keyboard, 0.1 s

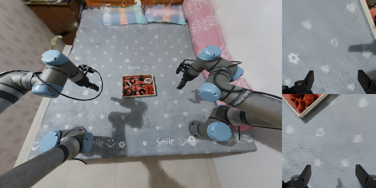R 336 575 304, 0 100 0, 56 0 83, 87. L -361 572 255, 0 100 0, 94 0 -34, 87. Camera 766, 2 94 35, 100 -2 0

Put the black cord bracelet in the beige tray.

L> w1
